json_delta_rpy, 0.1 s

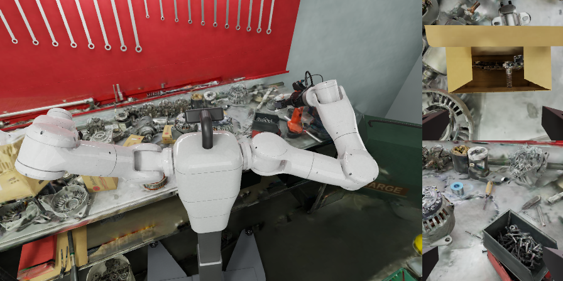R 365 -413 349, 76 32 -56, 39 -92 0, 80. L 218 500 215, 26 0 -97, 2 -100 0, 80. Camera -577 62 958, 76 -10 -65, -13 -99 0

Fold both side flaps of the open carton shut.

{"left": {"position": {"x": 3.3, "y": -0.7, "z": -5.6}, "rotation": {"roll": 0.2, "pitch": 0.7, "yaw": 0.0}, "grip": 0.85}}
